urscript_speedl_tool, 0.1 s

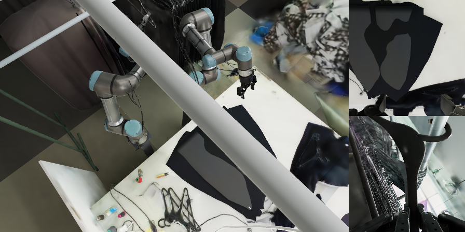R -174 1018 1104, 50 -16 85, 30 -89 -34, 16. L 461 1126 566, 33 88 -35, 74 -2 67, 88. Camera 1743, 0 94 35, 100 0 0

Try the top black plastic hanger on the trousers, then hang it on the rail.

speedl(in_tool([0.003, 0.003, -0.001, 0.00, 0.00, 0.00]), a=5) # right
rq_move(241) # right
speedl(in_tool([0.000, 0.000, 0.000, 0.00, 0.00, 0.00]), a=5) # left
rq_move(0) # left
